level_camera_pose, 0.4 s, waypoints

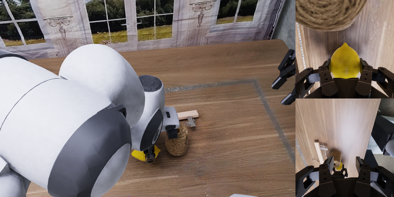R 345 566 494, -37 93 -6, 17 0 -99, 45. L -2 845 482, -1 100 0, 17 0 -99, 52. Camera 879, 0 77 64, 100 0 0
R586641374463593494517500401045 L500711371499600500517500401052

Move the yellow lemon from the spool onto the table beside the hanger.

R586641374464593494517500401045 L499711370499600500518500402085
